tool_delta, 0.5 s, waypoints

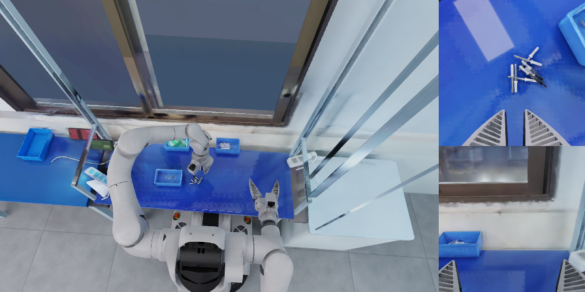R 234 1219 438, 3 39 92, 100 2 -4, 119. L -67 1335 544, 0 100 1, -84 0 54, 20. Camera 1415, 1 89 46, 100 -1 0

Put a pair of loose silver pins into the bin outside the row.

L519500566500500500502
